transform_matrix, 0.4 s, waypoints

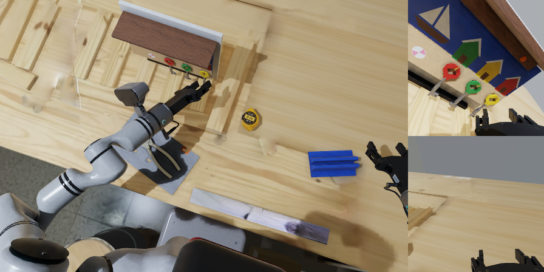R 422 -333 159, 79 19 -58, 26 -96 4, 64. L 454 156 110, 84 -39 -37, -5 -74 67, 45. Camera 173 51 794, 21 7 -97, 32 -95 0
right matrix: 0.556 0.261 0.789 0.422 0.184 -0.964 0.190 -0.333 0.811 0.039 -0.584 0.159; gripper: 0.064
left matrix: 0.535 -0.045 0.844 0.454 0.553 -0.737 -0.390 0.156 0.639 0.675 -0.369 0.110; gripper: 0.045

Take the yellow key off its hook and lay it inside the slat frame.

left matrix: 0.465 -0.029 0.885 0.458 0.622 -0.701 -0.349 0.165 0.630 0.713 -0.308 0.113; gripper: 0.044
